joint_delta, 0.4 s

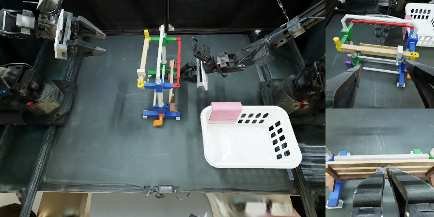R joints -11 2 54 -11 -34 5, 52 -37 112, 5 92 -40, 100 -5 2, 0. L joints -2 -53 53 26 23 -31, 28 179 295, 13 -92 -36, -99 -16 4, 59. Camera -399 -5 674, 50 2 -87, 1 -100 -2

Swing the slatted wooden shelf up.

R508526458504509508500 L500500500500500500501
